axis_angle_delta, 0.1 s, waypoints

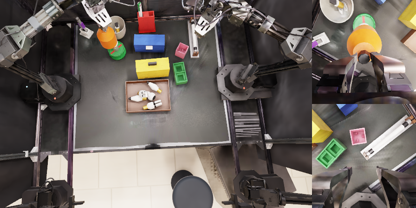R 181 -252 242, 9 12 -99, 77 -64 0, 40. L 215 187 271, 0 2 -100, -81 -59 -1, 20. Camera -287 -21 1020, 19 -1 -98, -6 -100 0

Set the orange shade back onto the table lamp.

right position: 0.0 0.0 0.0; rotation: -0.44 -0.57 -0.69 0.3; gripper: 4.0
left position: 0.9 -1.1 -2.0; rotation: -0.85 -0.49 -0.21 1.5; gripper: 0.0
